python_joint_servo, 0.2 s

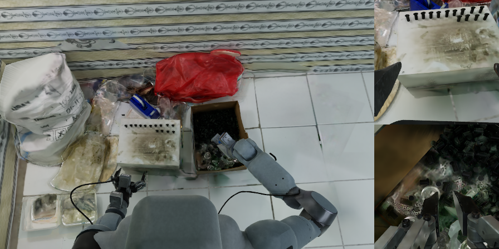R joints -42 48 -26 83 30 -38 -18, 435 -155 87, 26 35 -90, 76 -65 -3, 19. L joints 114 -74 -30 -123 -10 16 0, 301 210 239, 80 -13 -58, -16 -99 0, 101. Camera 49 -18 1552, 33 0 -94, 0 -100 0
right.servo_j([-0.725, 0.836, -0.452, 1.448, 0.524, -0.656, -0.313])
right.gripper.move(0.019)
left.servo_j([1.998, -1.299, -0.525, -2.150, -0.170, 0.274, 0.000])
left.gripper.move(0.101)

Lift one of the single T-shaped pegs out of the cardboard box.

right.servo_j([-0.634, 0.890, -0.527, 1.315, 0.452, -0.596, -0.412])
right.gripper.move(0.018)
